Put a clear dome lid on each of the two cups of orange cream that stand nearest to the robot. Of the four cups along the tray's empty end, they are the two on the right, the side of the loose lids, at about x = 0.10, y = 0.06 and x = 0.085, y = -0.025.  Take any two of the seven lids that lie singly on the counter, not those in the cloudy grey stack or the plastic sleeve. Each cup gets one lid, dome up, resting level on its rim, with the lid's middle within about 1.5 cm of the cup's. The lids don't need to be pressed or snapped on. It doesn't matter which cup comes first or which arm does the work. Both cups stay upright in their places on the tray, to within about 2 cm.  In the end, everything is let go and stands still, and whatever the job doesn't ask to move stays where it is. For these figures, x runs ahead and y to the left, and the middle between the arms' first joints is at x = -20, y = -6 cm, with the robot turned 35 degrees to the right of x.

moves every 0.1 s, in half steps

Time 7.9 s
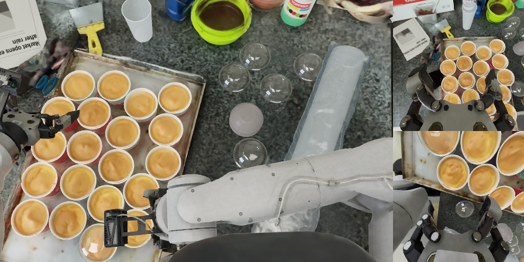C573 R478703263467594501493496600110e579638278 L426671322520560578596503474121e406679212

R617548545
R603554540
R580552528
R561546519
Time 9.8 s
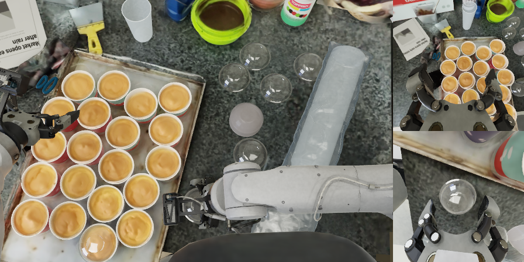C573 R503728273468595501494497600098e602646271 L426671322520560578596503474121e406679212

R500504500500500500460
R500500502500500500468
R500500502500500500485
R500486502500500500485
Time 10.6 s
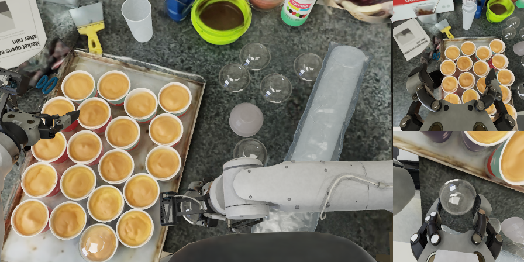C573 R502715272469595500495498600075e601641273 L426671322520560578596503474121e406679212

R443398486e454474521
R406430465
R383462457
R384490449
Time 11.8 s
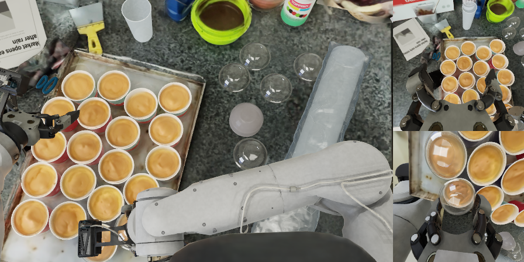C573 R465707258468595501494497600075e565640277 L426671322520560578596503474121e406679212

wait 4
R500508500
R500514500
R500520500
R500520498
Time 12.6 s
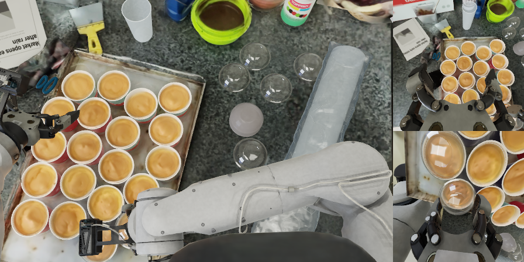C573 R465709258468595502494496600075e565640277 L426671322520560578596503474121e406679212

R500514498
R500510498
R500504498500500500522
R500502498500498500522
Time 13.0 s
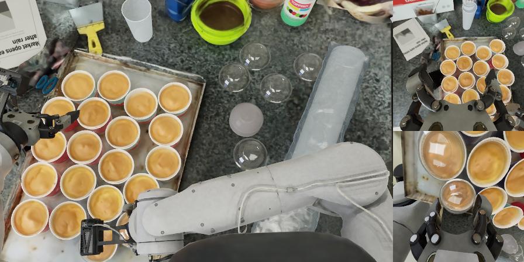C573 R465711258468595502494496600086e565641277 L426671322520560578596503474121e406679212

R500488498500498500531
R500476498500500500517
R498446498500500500509
R498422498
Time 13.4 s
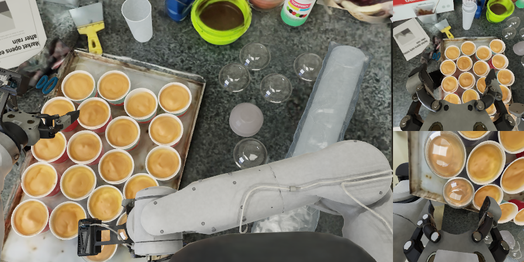C573 R466704258469595501494497600109e565638277 L426671322520560578596503474121e406679212

R496420500
R498430500
R500454500e502456502
R498470500e502458502
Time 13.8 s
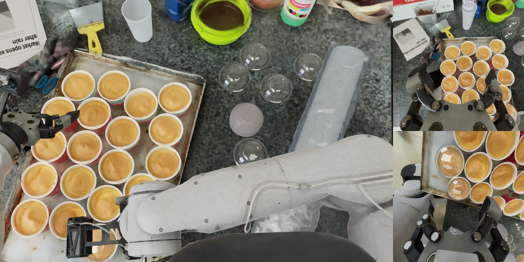C573 R465692258468595501494497600109e565631278 L426671322520560578596503474121e406679212

R502486502
R500496500
hold
hold
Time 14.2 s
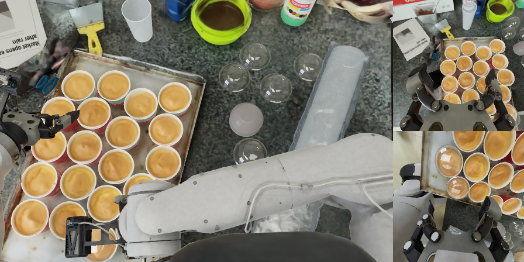C573 R465691258468595501494497600109e565629278 L426671322520560578596503474121e406679212

hold
hold
hold
hold
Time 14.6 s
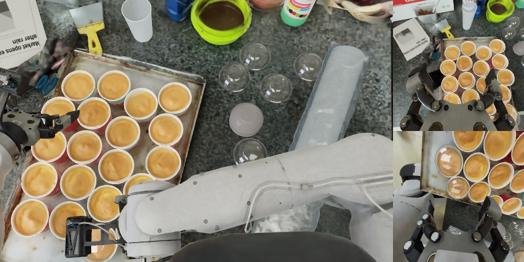C573 R465691258468595501494497600109e565629278 L426671322520560578596503474121e406679212

hold
hold
hold
hold
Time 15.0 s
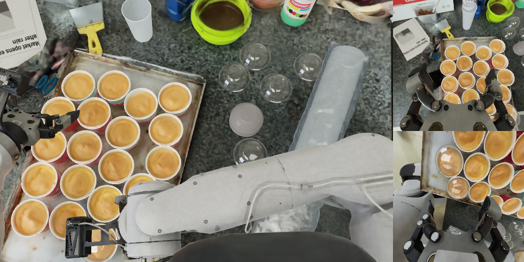C573 R465691258468595501494497600109e565629278 L426671322520560578596503474121e406679212

hold
hold
hold
hold
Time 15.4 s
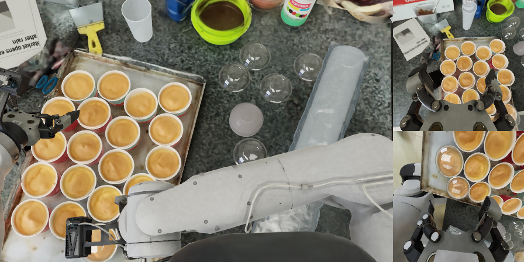C573 R465691258468595501494497600109e565629278 L426671322520560578596503474121e406679212

done
